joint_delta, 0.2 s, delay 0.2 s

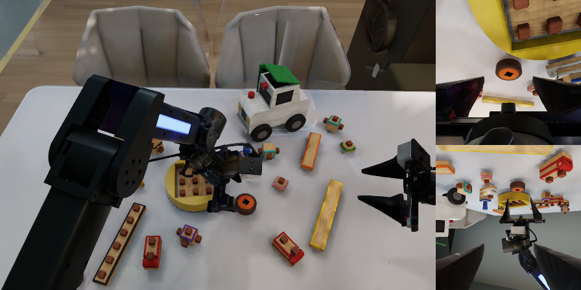R joints -38 124 57 -40 -64 -111, 313 -294 177, 43 80 -43, -88 48 1, 62. L joints -31 155 105 -31 28 73, 396 -59 51, -12 -49 -86, 97 -24 0, 77. Camera 5 27 702, 64 -7 -76, -11 -99 0

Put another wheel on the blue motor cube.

R500500500500500500501 L494517514506499492501
